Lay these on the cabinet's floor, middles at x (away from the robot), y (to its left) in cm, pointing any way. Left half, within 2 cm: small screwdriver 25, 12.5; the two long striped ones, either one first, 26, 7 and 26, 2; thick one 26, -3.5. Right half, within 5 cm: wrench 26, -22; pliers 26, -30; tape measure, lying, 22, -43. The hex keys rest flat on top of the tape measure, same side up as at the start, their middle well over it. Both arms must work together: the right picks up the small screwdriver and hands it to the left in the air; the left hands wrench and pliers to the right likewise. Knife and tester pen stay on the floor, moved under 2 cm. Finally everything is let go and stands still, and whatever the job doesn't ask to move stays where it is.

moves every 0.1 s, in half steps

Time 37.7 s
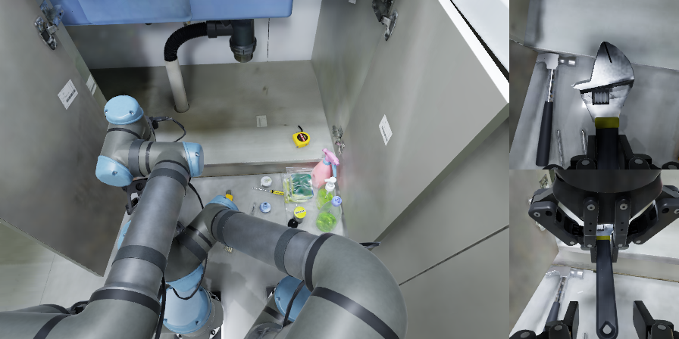C556 R432687357482566573597500523050 L428693377497599512597500524021

hold
R497506512
R496516522502500500500
R494528534
R491536537
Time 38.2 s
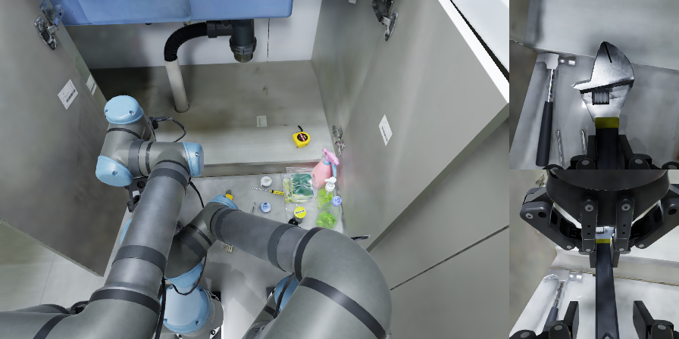C556 R431690361482566573597500523050 L428693377497599512597500524021

R492532533
R494524526
R497512512
R500506506
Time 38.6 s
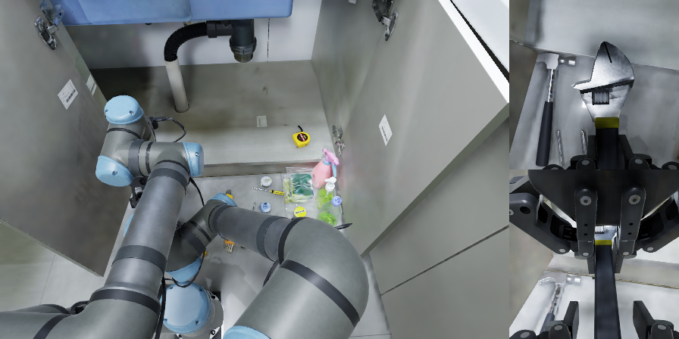C556 R430694365482566573597500523050 L428693377497599512597500524021

R500500502502500498460
R500500500500500498460
R498500500500500500460
R498500500500500500465
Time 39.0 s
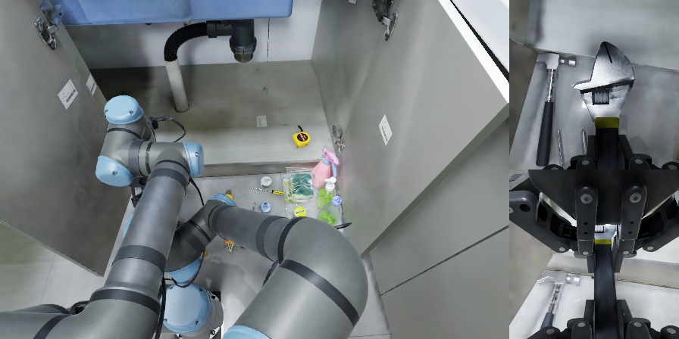C556 R430694365483566573597499523022 L428693377497599512597500524021

R498498502502500500478
R500498500500500500478
R500500500500500500478
L500500498498500500520
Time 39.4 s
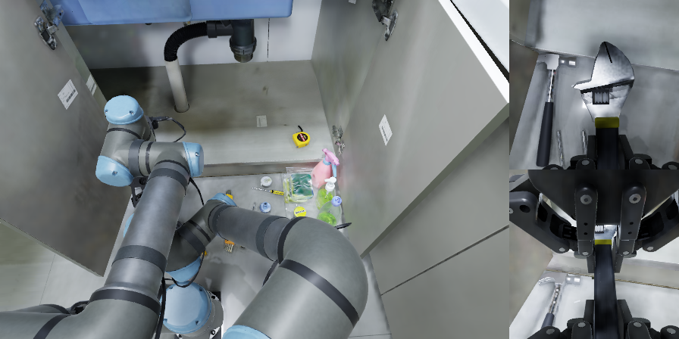C556 R430694365483566573597499523022 L428693377497599512597500524021

L500500500498500500520
L500500498498500500520
L500500502500500500513
R510518499
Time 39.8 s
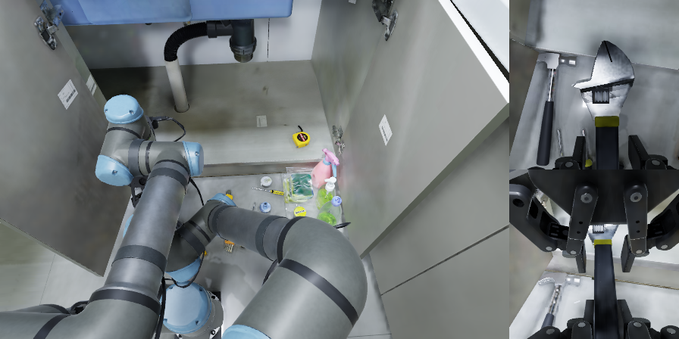C556 R430694365483565574597499523022 L428693377497599512597500524041

R520538497
R558538524498504502490
R588522555498506502490
R610504580498508502490 L500474496
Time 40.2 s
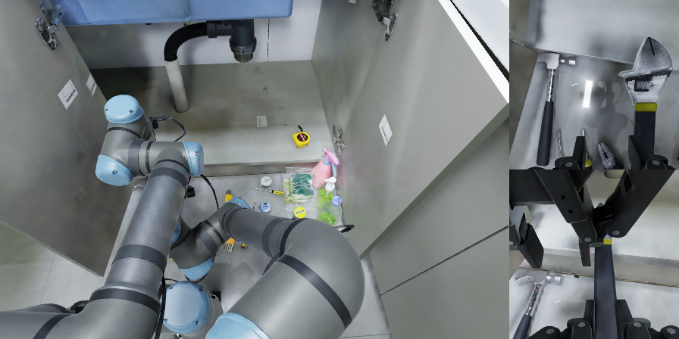C556 R442700371484566573598501521022 L428693377497599512597500524041

R608500584498506502490 L500446494
R605496592494508502490 L497442458498498500500
R601496598492508499490 L491458427496496498500
R597494601490508497490 L484512397494494498500
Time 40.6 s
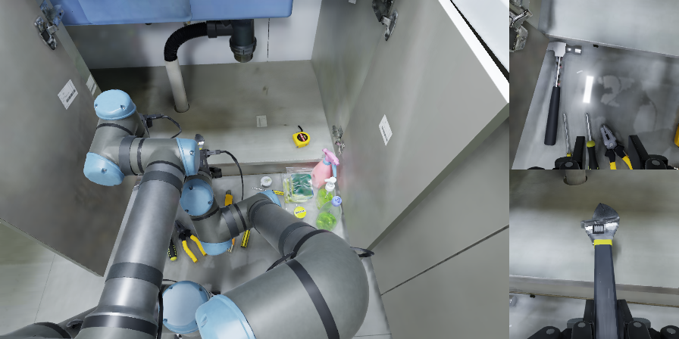C556 R461700388487569571599502516022 L427685369498600509597500525041

R597492603492506495490 L480554392492494497500
R597494601492506497490 L478588390492494497500
R599500602494508498490 L480590394492494497500
R599510598494508500490 L479596398494494498500
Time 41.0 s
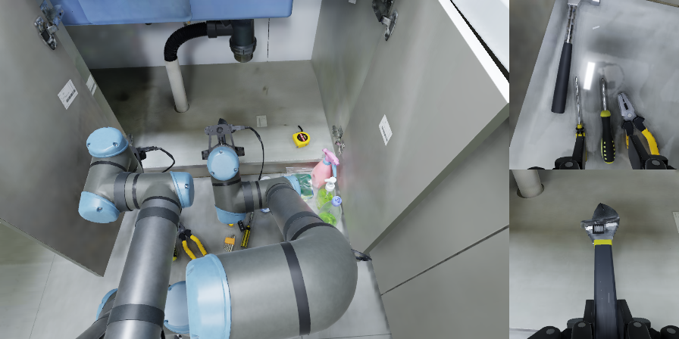C556 R476699405491572569599501512022 L423698351499600504596500528041

R601516596494508498490 L481598404494494498500
R590536583494506500490 L484606417494494498500
R581552572496506500490 L485610427494496500500
R545560541 L492598451
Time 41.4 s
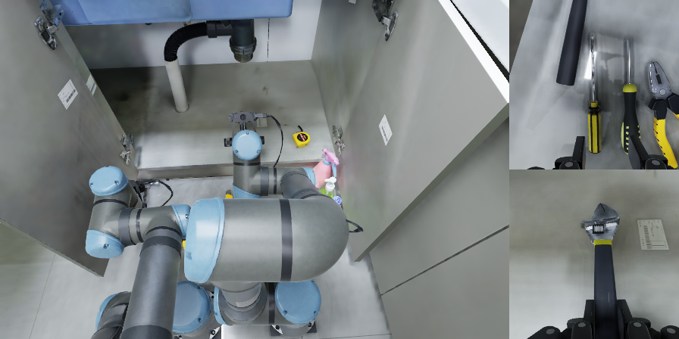C556 R495706421495574567600500507022 L420720334500600499595500532041

R521554520 L494582471
R500536500 L499544492
R500524498 L498520494
R500508500
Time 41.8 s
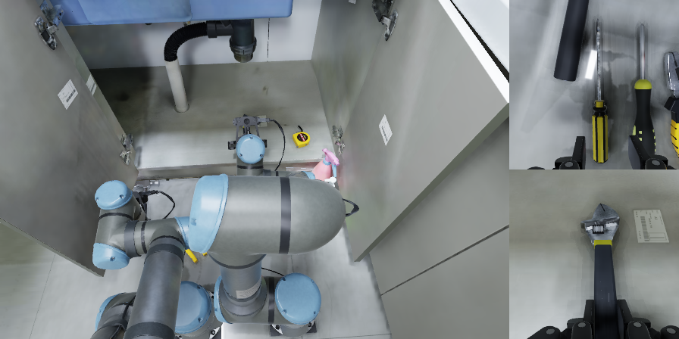C556 R496712423495574567600500507022 L420727332500600500595500532041

R500506500
hold
hold
hold
R500500500500500500516 L498518494500498500491
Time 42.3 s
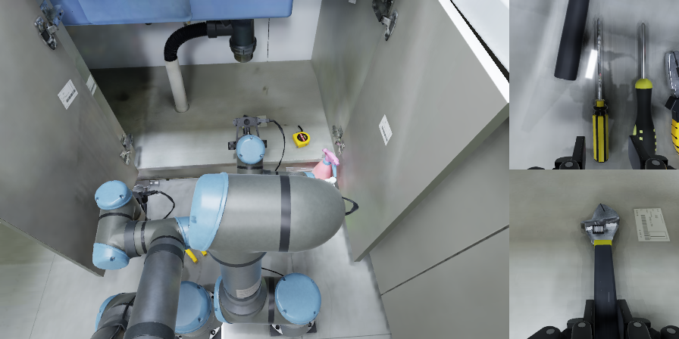C556 R496713423495574567600500507022 L420728332500600499595501532041

R500500500500500500516 L497538490500496500491
R501482492500500500516 L497566488500496498491
R501466484500500500511 L499580488
R500440474500500498500 L501572492
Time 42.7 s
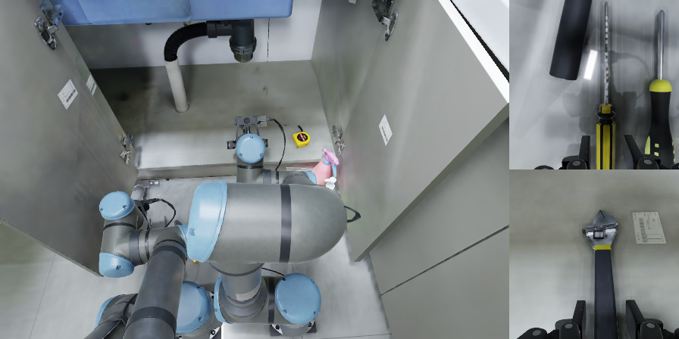C556 R496709421495574567600500507038 L419739330500600500594500534032

R498432470500500496500 L500554496
R500438468500500498490 L500526498
R504456470498500500490 L500512498
R505480482498500502490 L500502498500498500468
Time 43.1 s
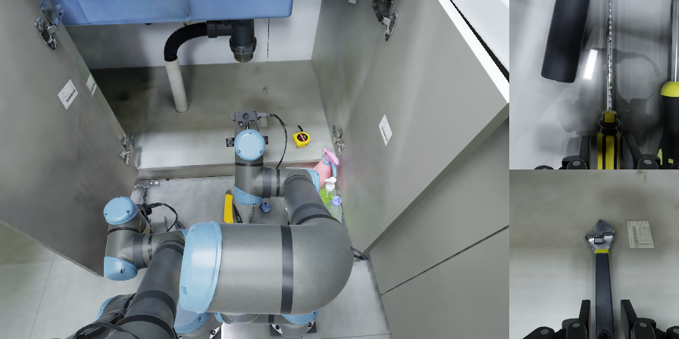C556 R496699416496575566600499507029 L419743330500600500594500534031

R503492492 L500500498500498500468
L502500500500500500469
L502500500500500500481
L500500500500500500481
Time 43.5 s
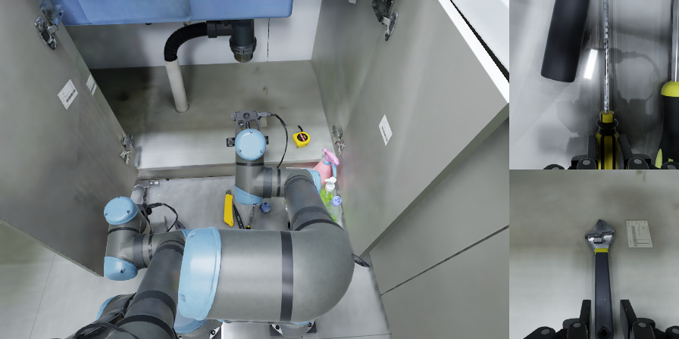C556 R496699415496575566600500507028 L419744330500600500594500534019

L500500500500500500481
hold
L500474500
L500448500
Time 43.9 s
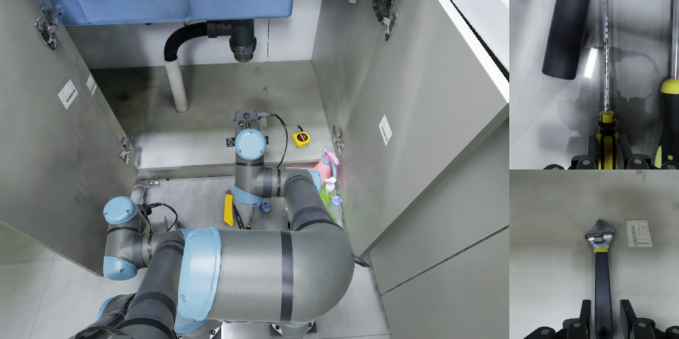C556 R496699415496575566600500507028 L419743329500600499594500534019

L505404508502500504490
L509382513502500506490
L513368535501502510490
L514372551499504512490
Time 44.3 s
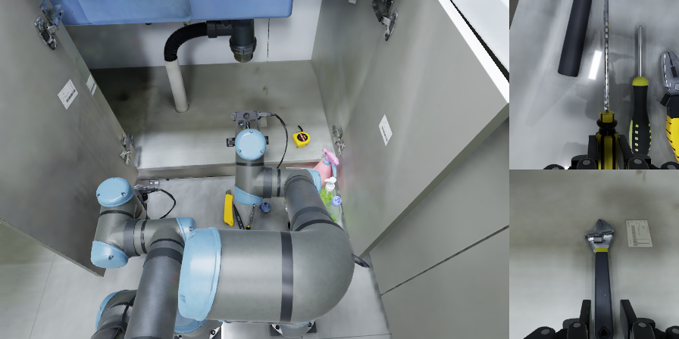C556 R496699415496575566600500507028 L421721333496600499594504533019

R498506472494502502500 L512386579499508512490
R498514442488504503500 L505400595499508508490
R497522400478510504500 L496426614500510504490
R497528377472514504500 L491444622498510502490
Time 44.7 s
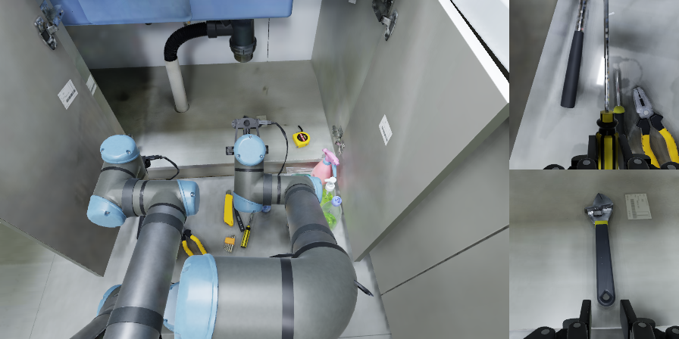C556 R496702403496581559600502503028 L421703351491600499596508528019

R496532359467516506500 L492464632498512504490
R496536359467516506500 L494476636498512506490
R496538359468516504500 L502488639497514510490
R496540359468516502500 L508494641497512514490
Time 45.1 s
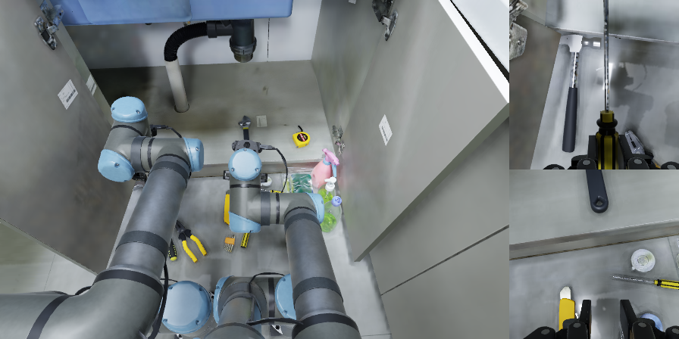C556 R496708377499591540600504492028 L421698375487599499597513520019

R496544359468516502500 L514500641497512516490
R496548361470516502500 L516504642497512518490
R496556367470516500500 L514510639497514516490
R495562371472516500500 L512516641497512514490
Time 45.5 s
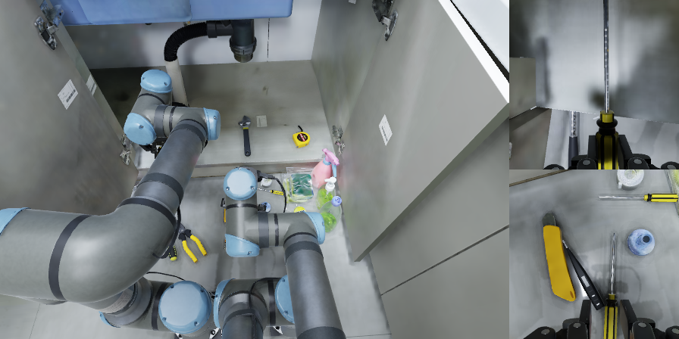C556 R495716354501597524598503482028 L423699398477597498597523513019

R497566408478512498500 L505540623497510510490
R499564438486508499500 L504556609495508508490
R500540476494504500500 L501564562498506504490
R499516490 L502558530
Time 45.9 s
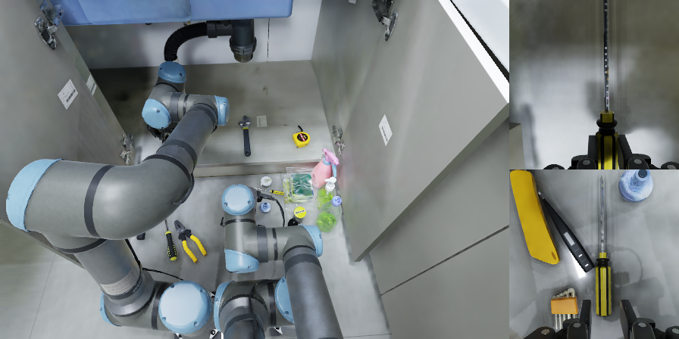C556 R495727341503599513597500476028 L424707418472596498596528507019

L500542502
L500528500
L500512500
L500508500
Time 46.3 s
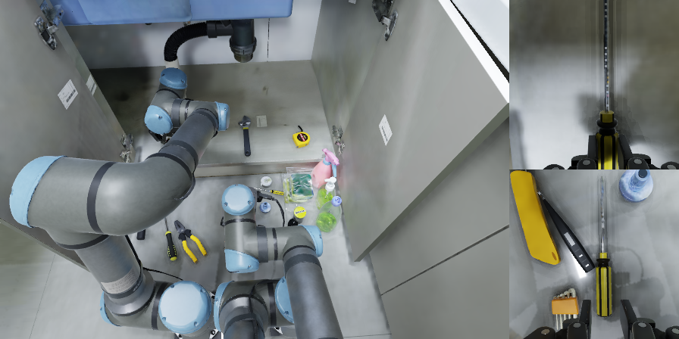C556 R495727341503599513597500476028 L424712418473596499596528507019

L500506500
L500506500
hold
hold
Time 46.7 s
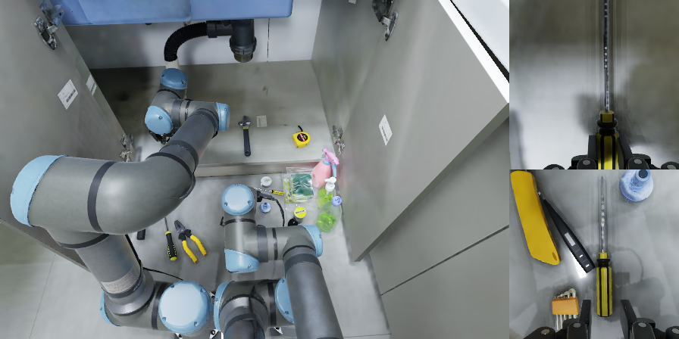C556 R494727341503599513597500476028 L424712418473596498596528507019

hold
hold
L500500500500500500514
L500500500500500500514
L504474500500500500514
